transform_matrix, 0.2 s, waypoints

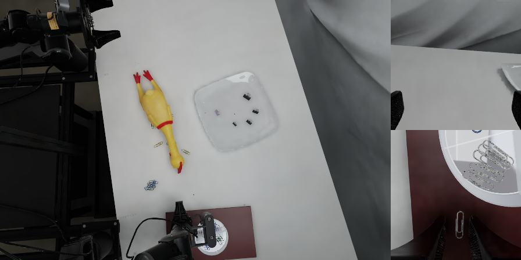R 253 -304 19, 1 0 -100, -10 -100 0, 21. L 182 309 196, 98 5 -18, 6 -100 5, 100. Camera 319 -160 757, 4 19 -98, 98 -21 0
right matrix: 0.995 -0.099 0.006 0.253 -0.099 -0.995 -0.001 -0.304 0.007 0.001 -1.000 0.019; gripper: 0.021
left matrix: 0.179 0.059 0.982 0.182 0.056 -0.997 0.050 0.309 0.982 0.046 -0.182 0.196; gripper: 0.100

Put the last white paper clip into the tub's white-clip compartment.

right gripper: 0.022
left matrix: 0.179 0.059 0.982 0.182 0.056 -0.997 0.049 0.309 0.982 0.047 -0.182 0.196
